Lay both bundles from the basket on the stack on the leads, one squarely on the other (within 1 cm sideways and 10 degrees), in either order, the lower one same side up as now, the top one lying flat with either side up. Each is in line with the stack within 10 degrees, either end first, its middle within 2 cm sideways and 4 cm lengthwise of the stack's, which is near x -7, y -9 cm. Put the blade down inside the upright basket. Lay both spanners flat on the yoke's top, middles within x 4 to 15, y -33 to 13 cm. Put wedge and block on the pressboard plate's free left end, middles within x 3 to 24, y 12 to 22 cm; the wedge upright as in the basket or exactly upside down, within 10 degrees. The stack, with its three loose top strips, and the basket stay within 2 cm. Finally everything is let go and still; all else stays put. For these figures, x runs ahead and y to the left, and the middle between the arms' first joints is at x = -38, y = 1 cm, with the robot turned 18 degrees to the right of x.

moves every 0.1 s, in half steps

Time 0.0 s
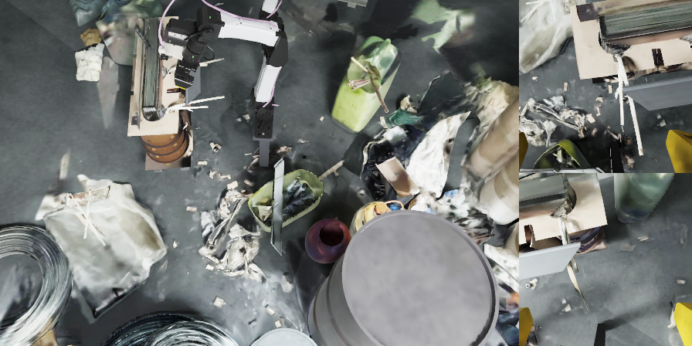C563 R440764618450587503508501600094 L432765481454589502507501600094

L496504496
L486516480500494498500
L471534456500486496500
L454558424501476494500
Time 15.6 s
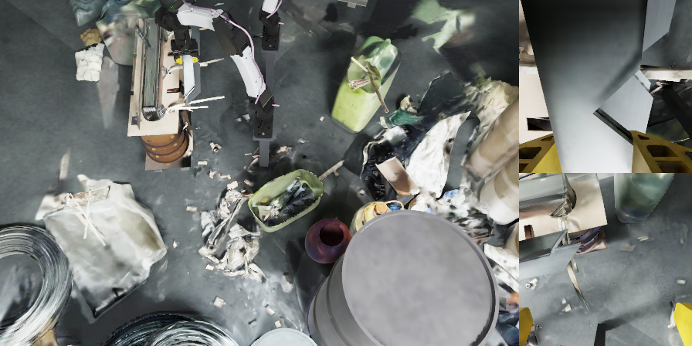C563 R440764618450587503508501600094 L425814538499600500599501513041

L495484542517510512490
L491486529517506510490
L489486527517504510490
L487482527517502512490
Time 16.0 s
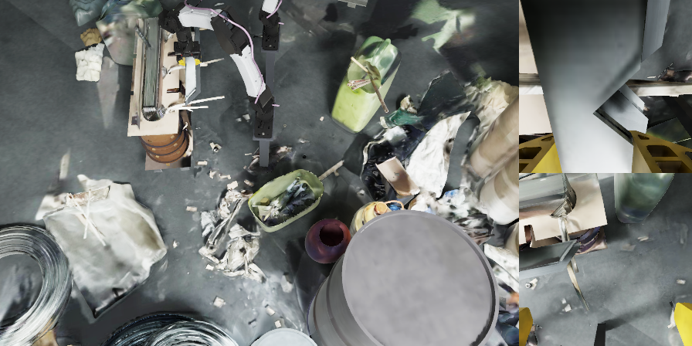C563 R440764618450587503508501600094 L427819540501600499600499509041

L485478528517502512490
L485474528517502512490
L485472528517502512490
L485474526517502512490
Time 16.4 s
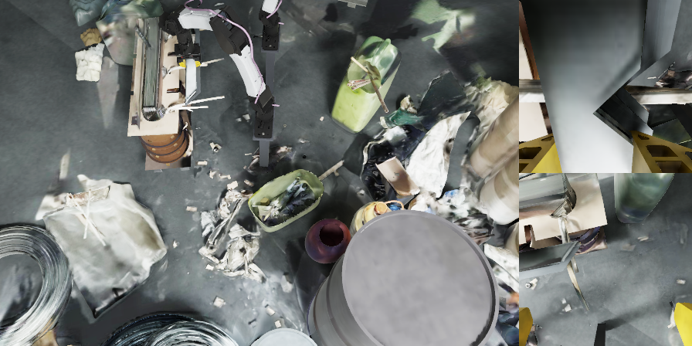C563 R440764618450587503508501600094 L427822540501600498600499509041

L487480527517502510490
L485480526517502510490
L487478527517502512524
L487478529517502512524
L487478529517502510522
L498482518511502505500
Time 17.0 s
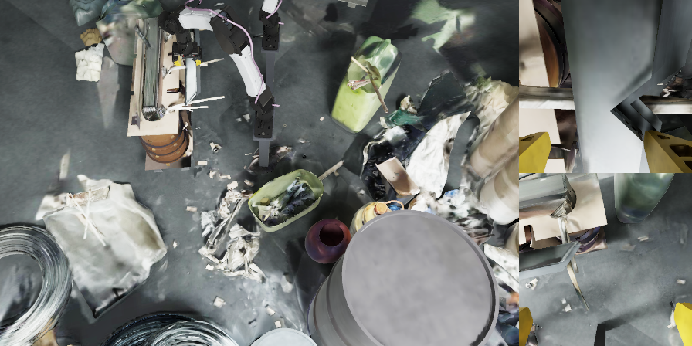C563 R440764618450587503508501600094 L424821542496600502599503509063

L504482515510502501500
L507482513510502501500
L507482511510502501500
L507482511508502501500
L509482511508502501500
L509482511508502501500
L509482511508502501500
L507482509508502499500
L507482509508502499500
L507482509508502501500
L509482513510502501500
L509482513510502501500
L509482511508502499500
L509482511508502499500
L509482511508502501500
L509482511510502501500
L507482511510502501500
L507482511508502499500
L509482511508502499500
L509482511508502499500
L509482513510502501500
L507482513510502501500
L509482513508502501500
L509482511508502499500
L509482511508502499500
L507482511508502499500
L507482511508502501500
L509454489504498496500
L512426465499496494500
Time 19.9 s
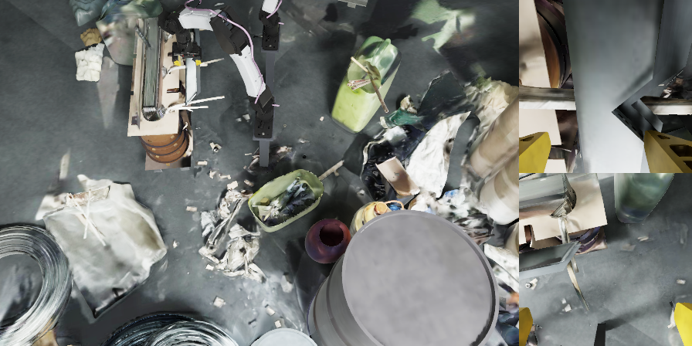C563 R440764618450587503508501600094 L424821541497600501599503510063

L507424438499490494500
L501434420500484496500
L504452410500482498500
L508464410502482498500
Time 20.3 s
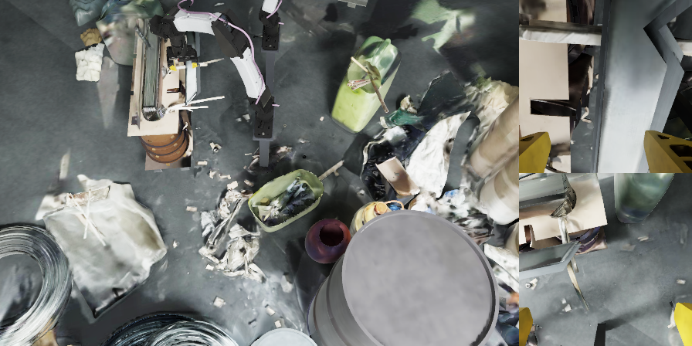C563 R440764618450587503508501600094 L422814528499600500598501520063

L514476413502484498500
L512480415502484500500
L514480415504484500495
L513478417504482502495
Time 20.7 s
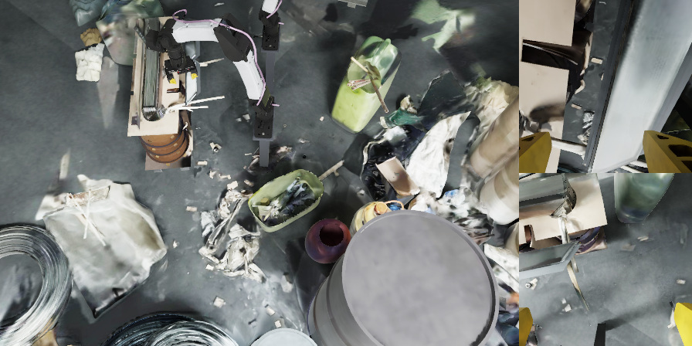C563 R440764618450587503508501600094 L423815513502600499595498532061

L515478419504482504500
L519480422503482506500
L523482424503482506500
L525482424503482506500
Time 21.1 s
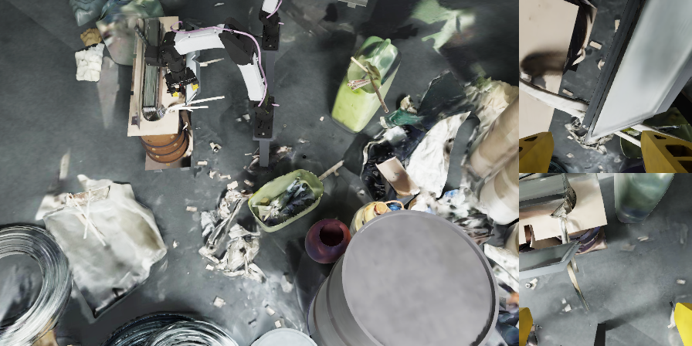C563 R440764618450587503508501600094 L426815499503600499590498544059

L527482425503482506500
L531484425503482506500
L534484427503482506500
L540484430501480506494
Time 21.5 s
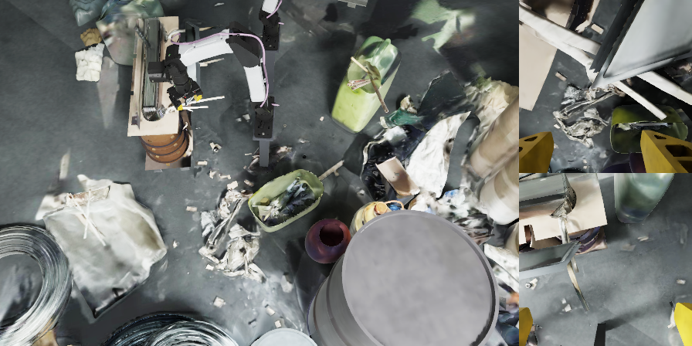C563 R440764618450587503508501600094 L431815485503600499583498556058

L544486433501480506494
L548486435501480506500
L546498435501480508500
L543508437501482508500
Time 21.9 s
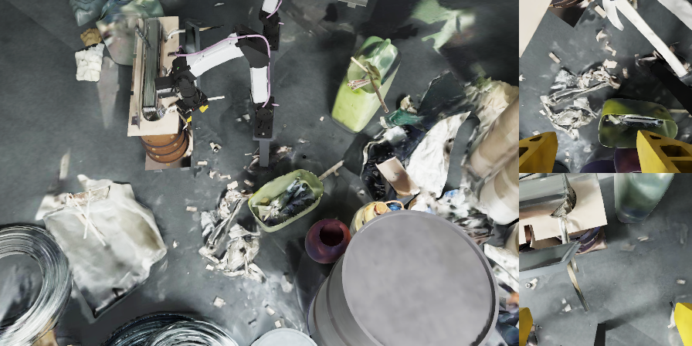C563 R440764618450587503508501600094 L439816472503600500573498568054

L539516438501482508500
L529526441501486510500
L519534442499488512500
L514540445498490514500
